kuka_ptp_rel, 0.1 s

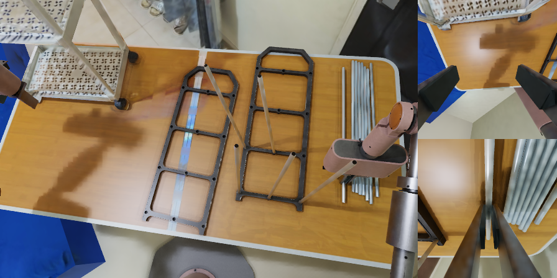R joints 129 -78 -95 -67 13 113 -4, 455 -388 25, -15 -1 -99, 6 -100 0, 7. L joints -120 -86 103 -112 -16 139 -21, 450 407 233, 0 0 -100, -1 -100 0, 78. Camera 241 -158 797, 31 17 -93, 20 -97 -10

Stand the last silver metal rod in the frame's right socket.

R: PTP_REL {A1 -2.50, A2 1.15, A3 1.92, A4 -4.88, A5 3.13, A6 -0.75, A7 -2.64}
R: GRIP(0.0)
